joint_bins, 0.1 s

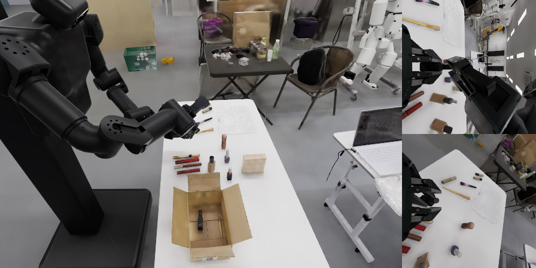R joints -56 -22 75 -82 -90 41 -17, 464 83 164, 25 59 -77, 62 -71 -34, 33. L joints -1 22 -47 -90 23 -7 44, 441 86 122, 96 0 -27, 0 -100 0, 20. Camera 492 -793 860, 0 77 -64, 100 -1 0

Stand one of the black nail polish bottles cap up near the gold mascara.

128 128 128 128 128 128 128 71 128 128 128 128 128 128 128 0
